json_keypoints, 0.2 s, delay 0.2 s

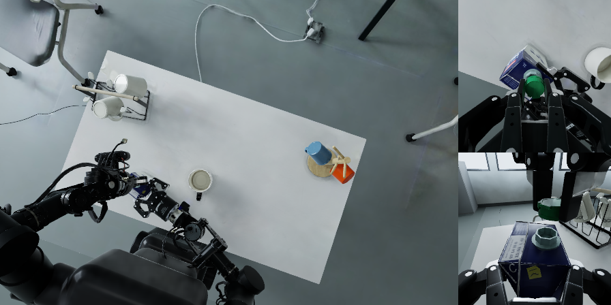R 246 184 132, 27 95 -17, 96 -27 0, 62. L 264 180 201, 0 0 -100, 41 -91 0, 31. Camera 397 -110 1208, 6 2 -100, 32 -95 0
{"right": {"points": [213.5, 70.0, 153.1, 206.2, 194.9, 132.1, 285.2, 172.5, 132.3]}, "left": {"points": [264.2, 180.0, 320.9, 274.6, 157.0, 200.9, 253.8, 203.1, 200.9]}}

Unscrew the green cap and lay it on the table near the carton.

{"right": {"points": [228.5, 62.5, 176.1, 227.1, 186.9, 154.9, 302.0, 163.0, 155.1]}, "left": {"points": [256.1, 202.9, 346.2, 265.2, 182.4, 226.3, 246.9, 222.7, 226.2]}}
